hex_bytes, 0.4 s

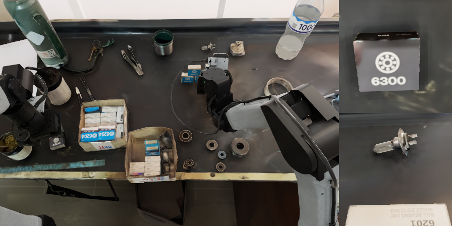R 122 643 521, 4 32 95, 100 1 -4, 36. L -364 639 284, -1 100 1, 95 0 31, 67. Camera 708, -3 87 49, 100 3 0

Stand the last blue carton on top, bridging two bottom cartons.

803811800800800800AD88098017F6800800800520
